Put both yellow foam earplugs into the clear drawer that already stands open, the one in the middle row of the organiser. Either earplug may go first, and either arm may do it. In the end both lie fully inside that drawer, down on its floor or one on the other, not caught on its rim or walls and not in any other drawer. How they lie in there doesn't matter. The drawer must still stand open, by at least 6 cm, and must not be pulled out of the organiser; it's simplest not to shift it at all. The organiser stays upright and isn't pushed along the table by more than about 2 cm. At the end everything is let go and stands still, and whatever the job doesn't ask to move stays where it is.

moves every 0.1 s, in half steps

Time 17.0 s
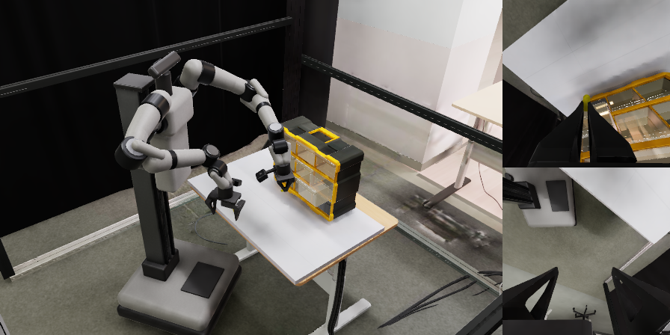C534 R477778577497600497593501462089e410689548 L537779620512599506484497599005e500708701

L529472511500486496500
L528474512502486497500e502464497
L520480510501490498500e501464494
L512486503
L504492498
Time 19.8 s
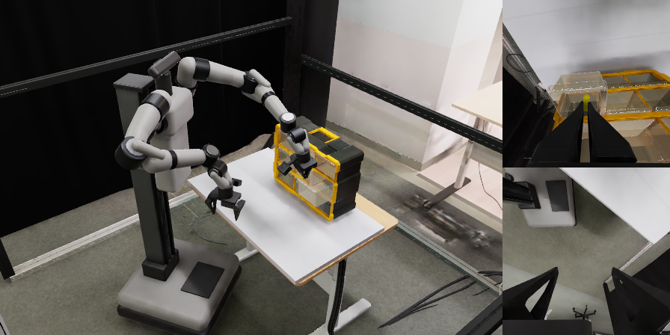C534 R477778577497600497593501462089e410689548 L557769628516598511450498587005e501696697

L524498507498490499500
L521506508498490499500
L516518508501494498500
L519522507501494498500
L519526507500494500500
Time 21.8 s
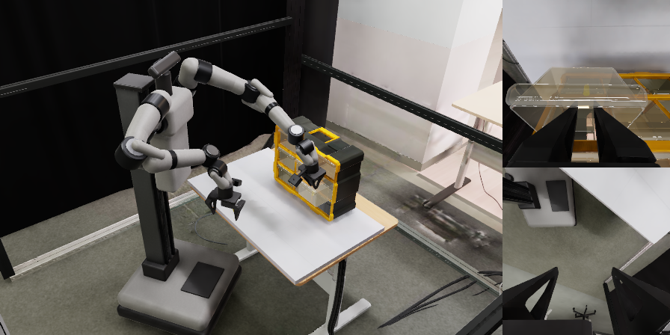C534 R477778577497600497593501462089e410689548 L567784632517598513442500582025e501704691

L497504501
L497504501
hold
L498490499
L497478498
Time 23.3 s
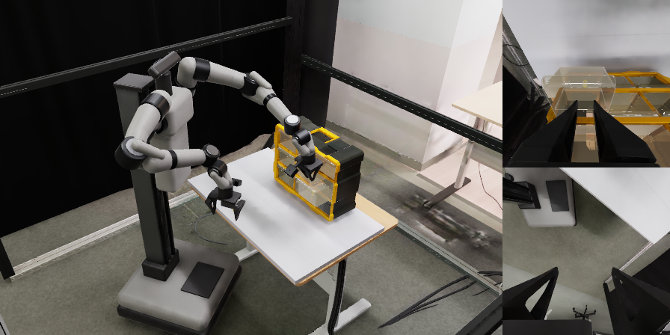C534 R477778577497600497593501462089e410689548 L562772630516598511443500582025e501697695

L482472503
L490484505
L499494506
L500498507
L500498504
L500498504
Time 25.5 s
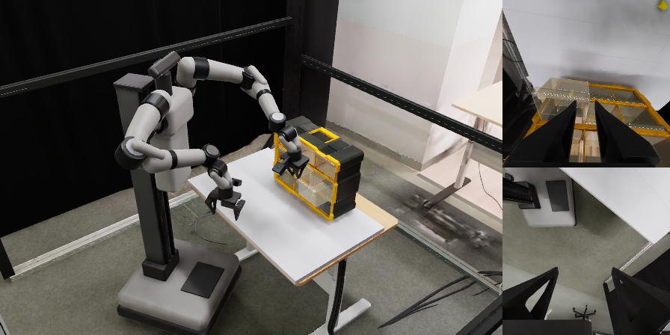C534 R477778577497600497593501462089e410689548 L547770631512599508431502572029e499694703

L474506500495490501500
L471506501495490501500
L478506501496494500500
L480508502496494500500
L477512503495492501500
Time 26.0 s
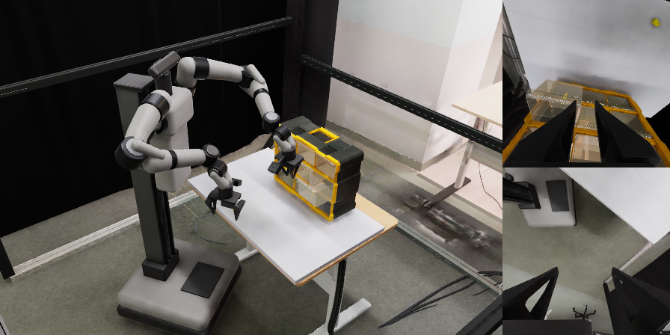C534 R477778577497600497593501462089e410689548 L541770631511599506426505567029e498693705

L473514502493490503500
L470518503493490503500
L470516503495490501500
L470516503495492501500
L472516504495492501500
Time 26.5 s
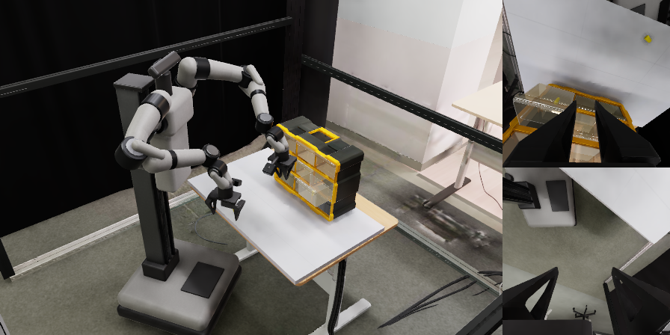C534 R477778577497600497593501462089e410689548 L534773632510600502420507560029e497695708

L479514504496492502500
L479516504496492502500
L479516504495492501500
L474520505493492503500
L474522508496490502500
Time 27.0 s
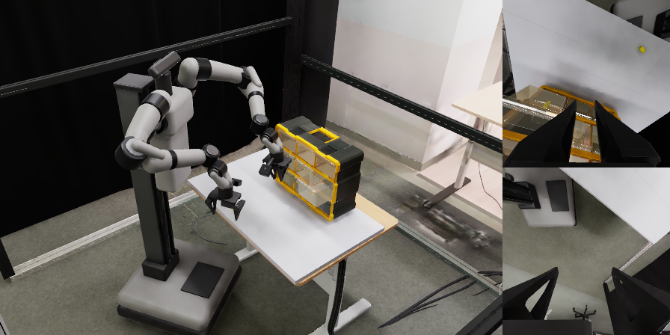C534 R477778577497600497593501462089e410689548 L530776633508600499416507555029e497697710

L473522507496490502500
L472520504495492501500
L474520505493492503500
L477520507496492502500
L480520506496492502500
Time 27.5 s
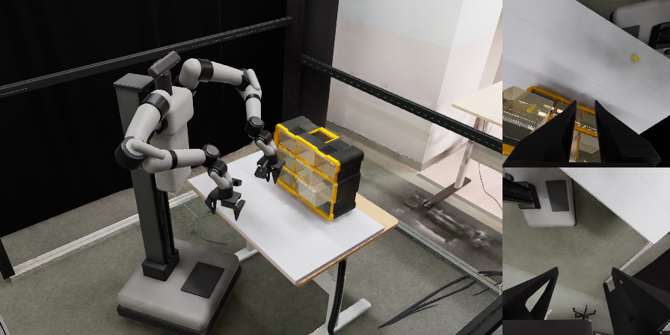C534 R477778577497600497593501462089e410689548 L523780635506600497412507547029e496701713

L479518504495492501500
L474520505493490503500
L475520506495490501500
L478518505495490501500
L476520504495490501500
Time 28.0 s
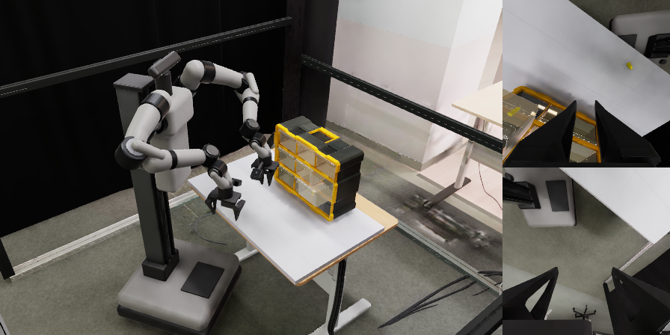C534 R477778577497600497593501462089e410689548 L517785637505600493408507539029e494706716

L478520505495490501500
L478518505495492501500
L480518506495490501500
L478518505495490501500
L475520506495490501500
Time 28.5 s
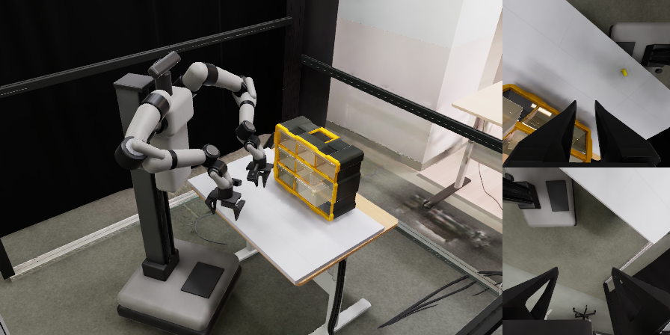C534 R477778577497600497593501462089e410689548 L511789638504599489405508531029e492712719

L475520506495490501500
L476520504495490501500
L475520506493490503500
L475520506493490503500e488518512
L479518508496490502500e492512509
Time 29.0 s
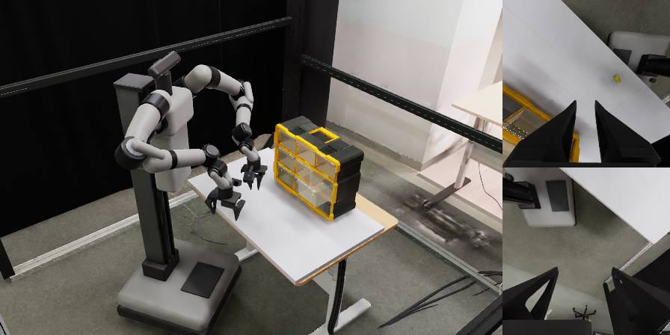C534 R477778577497600497593501462089e410689548 L505793640503599485403507523029e489718722

L482516506497492501500
L478518505495492501500
L475520506495490501500
L476522509496488502500
L474522508496490502500
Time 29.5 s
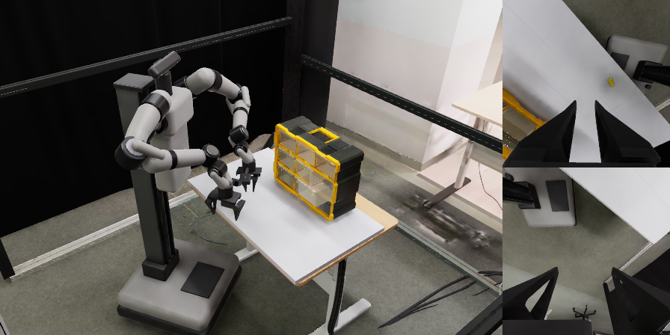C534 R477778577497600497593501462089e410689548 L501797641503598482401506516029e486723724

L475520506495490501500e487512511
L474520508495490501500e488508512
L483518508496492500500
L480520506496490502500
L476518502493490503500
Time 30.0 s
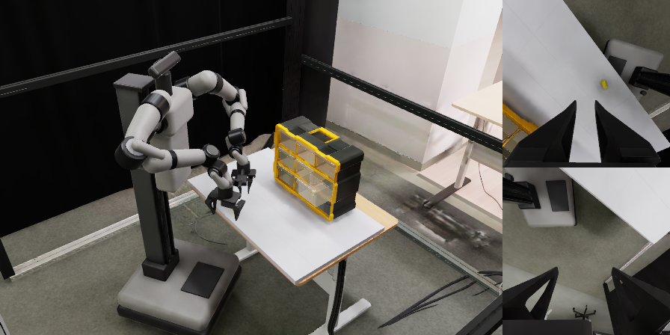C534 R477778577497600497593501462089e410689548 L495801643504598479400505507029e482728727

L475518503493490503500e487512511
L474522508493488503500e488504512
L482522506496488500500
L483522508497490501500
L480520506496492502500
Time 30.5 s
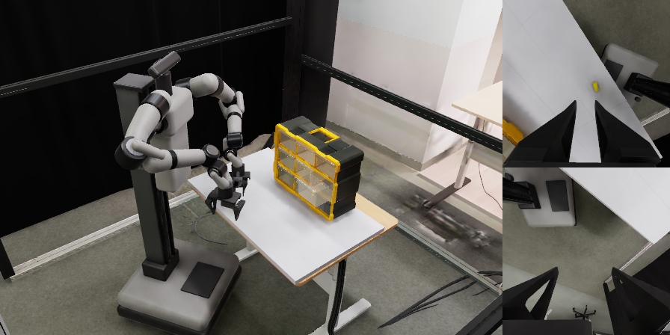C534 R477778577497600497593501462089e410689548 L489806645503597476400503499029e479731730

L485514505495492501500e493498507
L488512500496492500500e496498502
L493518503498494499500
L500516500498494499500
L498514496497494501500
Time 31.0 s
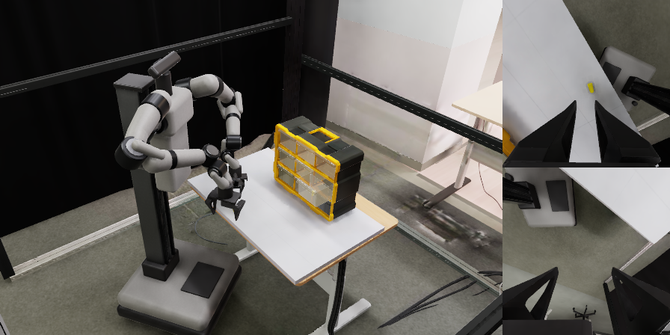C534 R477778577497600497593501462089e410689548 L486809645504596473400502494029e477731731

L497514498497494501500
L498512496496494500500
L497512498496494500500
L498512499
L499514502500496500500
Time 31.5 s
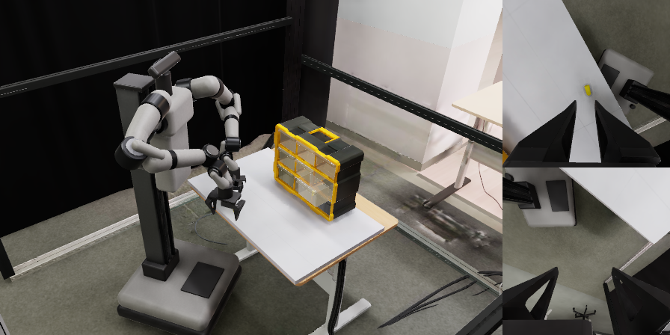C534 R477778577497600497593501462089e410689548 L484811645503596471400501490029e475733731

L502512501498494499500
L500512500498494499500
L497512498
L498512499498496499500
L499510497497494501500
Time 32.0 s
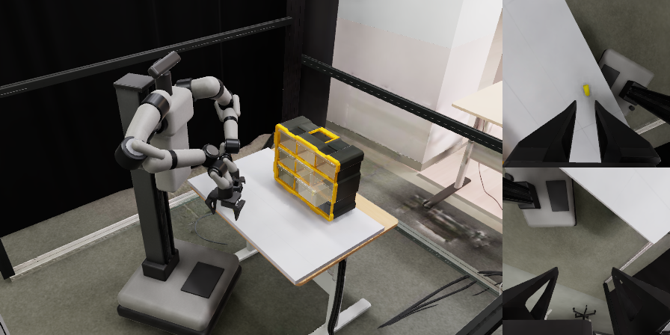C534 R477778577497600497593501462089e410689548 L484813645504596471401500488029e474735732

L499510497497494501500
L498512499
L498510499
L501506498
L502502497
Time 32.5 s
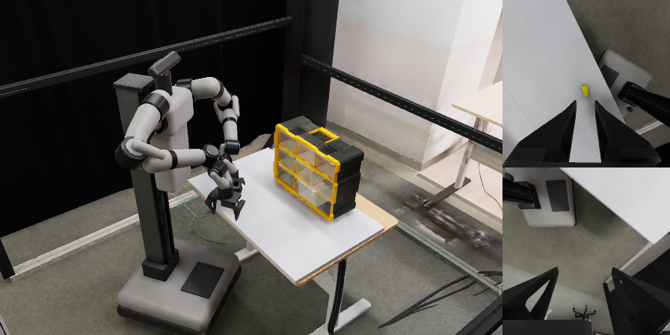C534 R477778577497600497593501462089e410689548 L483815645504595470401499485029e473736732

L502502497
L502502497
hold
hold
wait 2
L502512497
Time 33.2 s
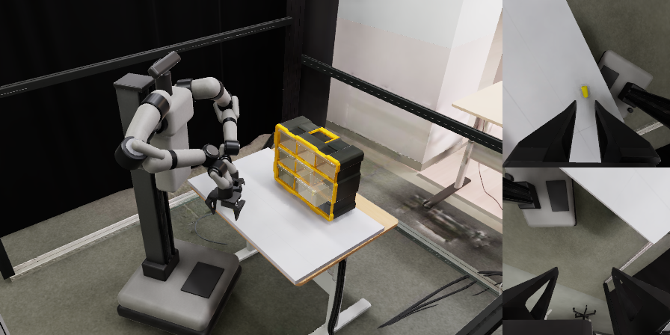C534 R477778577497600497593501462089e410689548 L483815645504595470401500485029e473737732

L504522493
L500520493
L497518489
L498522487497500501500
L498524492e485526493
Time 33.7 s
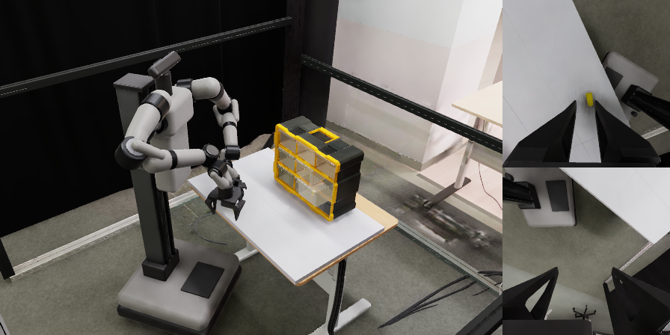C534 R477778577497600497593501462089e410689548 L485820643507595470401502484029e473739729

L495522492e483526494
L494520491
L493514493
L497512498
L498506496
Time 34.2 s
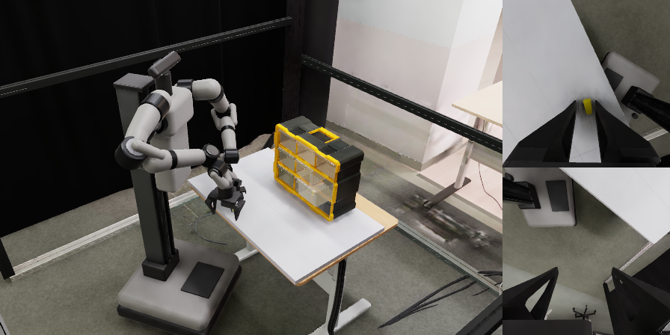C534 R477778577497600497593501462089e410689548 L485825642506595469401501484029e470744728

L497506498
L496504500501500503479e491510499
L496502500501500503479e490508501
L500500500500500500489
L508500502
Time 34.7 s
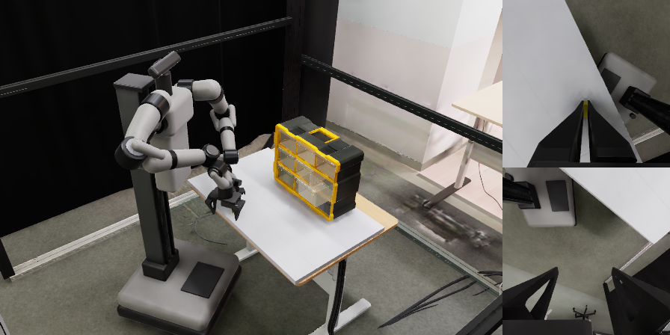C534 R477778577497600497593501462089e410689548 L483825641504595469401499485006e469745728

L507500504
L505502503
L503490507
L499478509
L498470508
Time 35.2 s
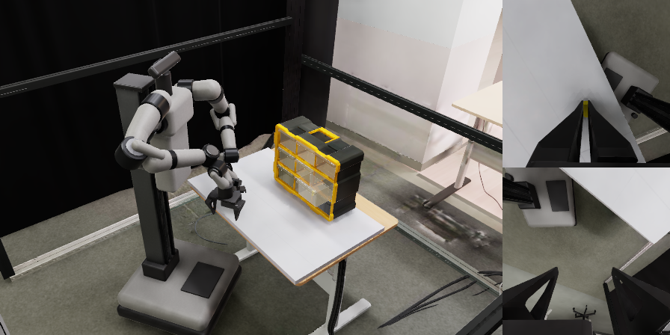C534 R477778577497600497593501462089e410689548 L484823642506595469401501484007e469744729

L497470505502506501500
L501470505504508500500
L505466503503510499500
L501464498503510499500
L500468504504510500500
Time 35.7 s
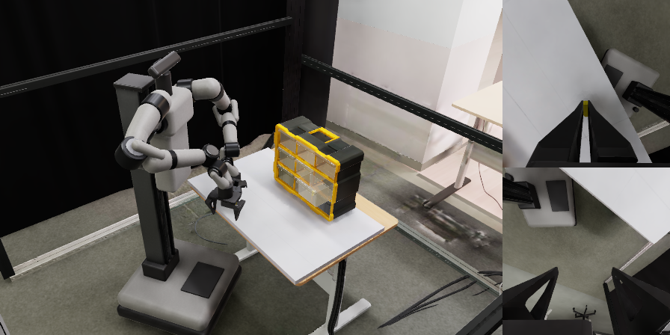C534 R477778577497600497593501462089e410689548 L486817643505596472401502489007e472740730

L501468503503510499500
L507470500503510499500
L514474497504512500500
L519474493505512499500
L519474493504512498500
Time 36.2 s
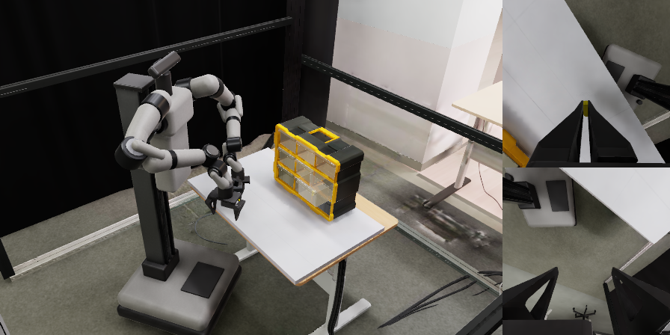C534 R477778577497600497593501462089e410689548 L490810644504597475400504499007e478734728

L517476492503512499500e535458484
L518476494504512500500e536454482
L519478493504508498500
L517478487501508498500
L513482489504510500500
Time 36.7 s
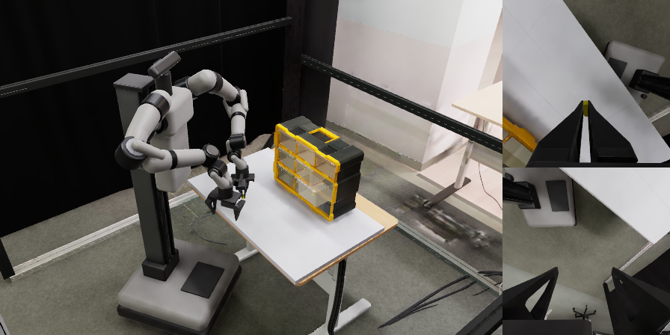C534 R477778577497600497593501462089e410689548 L494806642504598479400505506007e484726725

L519482493504510500500e527462483
L521478489503510499500e525460482
L520478491503510499500
L519478488503510499500
L519480488503510499500
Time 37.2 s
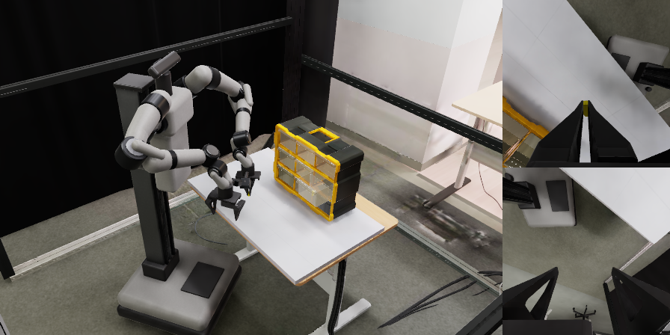C534 R477778577497600497593501462089e410689548 L500802642504598482401506513007e489719722

L512484491503508499500
L512484491503508499500
L512484491503510499500
L520480491503510499500
L518478490503510499500
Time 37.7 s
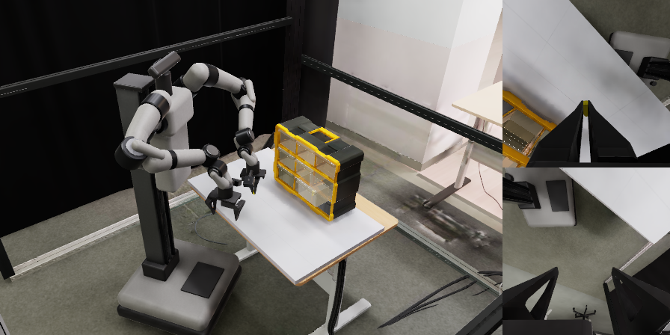C534 R477778577497600497593501462089e410689548 L506798640504599485402507520007e492713719

L518480490504510500500
L516482489504510500500
L518480490503510499500
L511484490503510499500
L511486493503508499500
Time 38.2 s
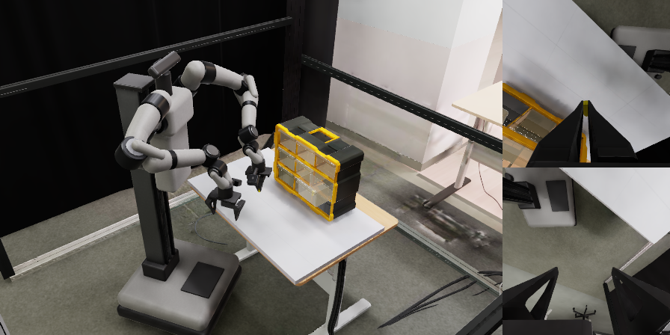C534 R477778577497600497593501462089e410689548 L511794638505599488404508527007e494707715

L512484491504510500500
L517482492504510500500
L520480491503510499500
L517482492503510499500
L516484493504510500500
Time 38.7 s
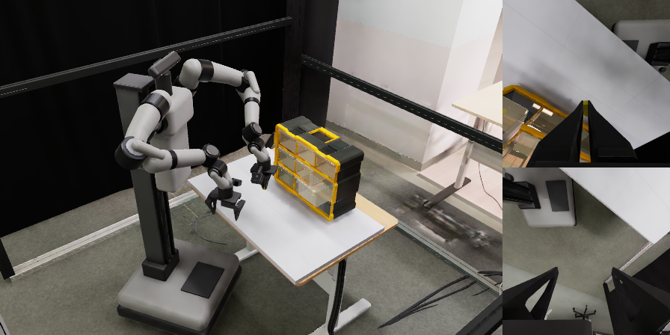C534 R477778577497600497593501462089e410689548 L516790637505599491406508533007e495702713

L517482492505510499500
L511484493503508499500
L510486492503510499500
L513486494504510500500
L519482493504510500500
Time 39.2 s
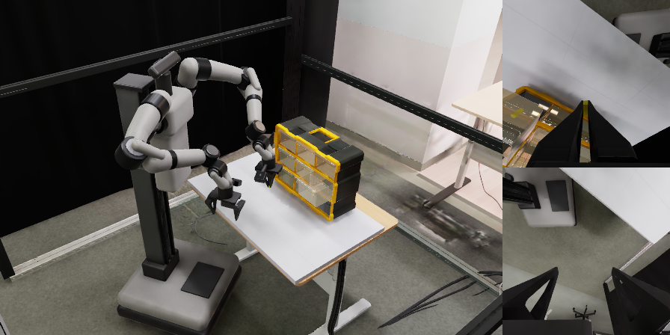C534 R477778577497600497593501462089e410689548 L522786635506600494409508541007e496697710

L518480490504510500500
L516484493505510499500
L516484493505510499500
L514484492504510500500
L510486495504508500500
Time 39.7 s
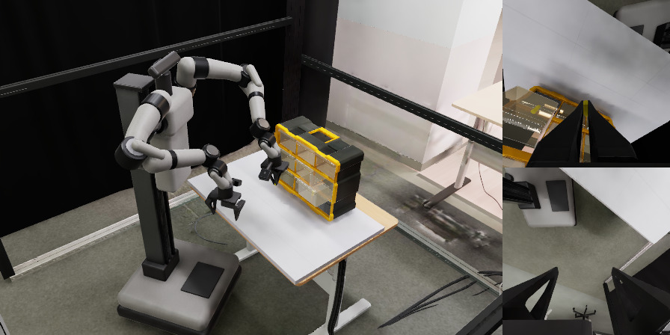C534 R477778577497600497593501462089e410689548 L528781634507600497412508547007e497693707

L510488495504508500500
L511486493504510500500
L517484492504510500500
L517482492504510500500
L513486494504508500500
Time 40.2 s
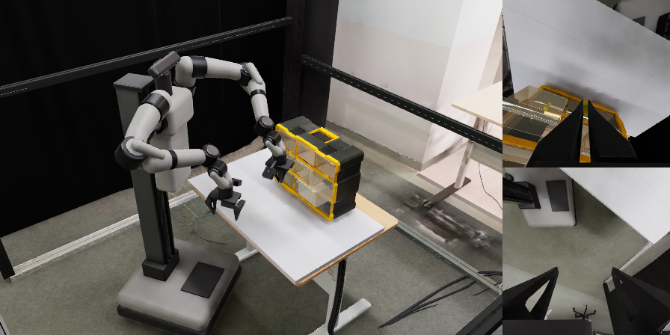C534 R477778577497600497593501462089e410689548 L533778632508600499416507553007e497690704

L504492498503506499500
L497498498
L492500498
L492500498
L492500498
L492500498
L493502500
L494502499
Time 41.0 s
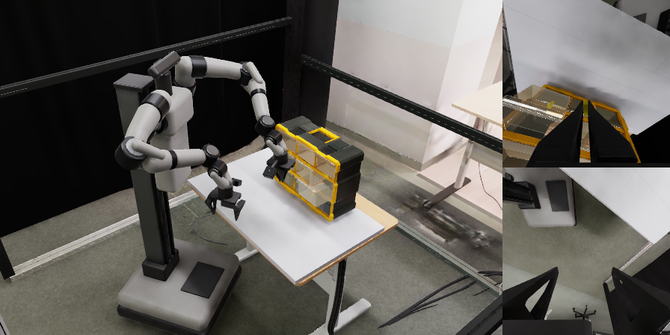C534 R477778577497600497593501462089e410689548 L534777632508600500416507554007e497689704

L496500500
hold
hold
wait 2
L510494499502504501500
L519488495503506499500
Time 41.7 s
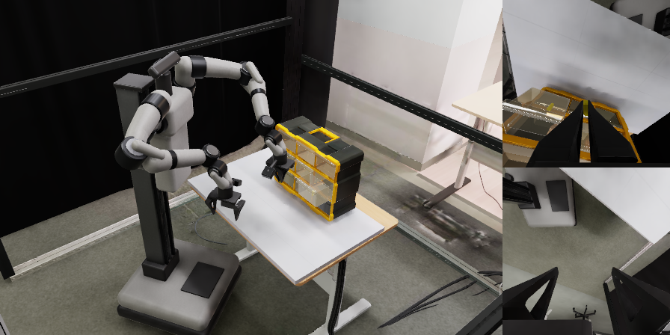C534 R477778577497600497593501462089e410689548 L533777631507600501418505557007e497689703

L534482495505506496500
L522488495
L520488494502506497500
L525488494502508497500
L534484495504508498500
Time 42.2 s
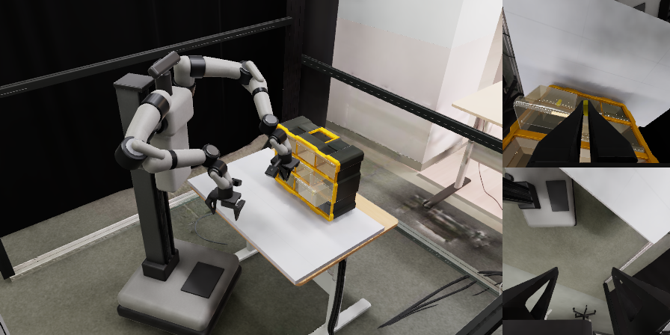C534 R477778577497600497593501462089e410689548 L538774631508600503422504562007e497687701

L535482493504508498500
L533482492503508495500
L525486494502506497500
L526490495504506498500
L532490494504506498500
